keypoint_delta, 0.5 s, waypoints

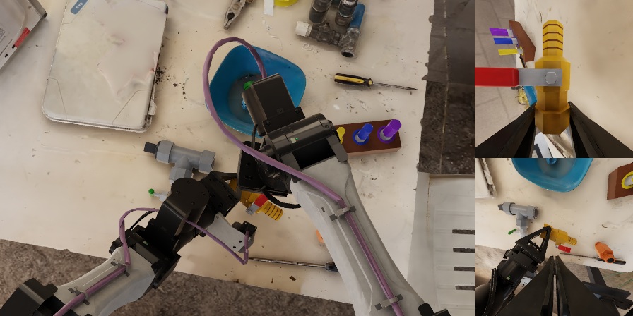R 37 818 168, -19 98 3, 98 19 -11, 2. L -8 925 177, 56 62 56, -47 79 -40, 40. Camera 990, 0 97 24, 100 0 0

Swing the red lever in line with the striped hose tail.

R500505499504502500495500501 L503493504526460520487522486
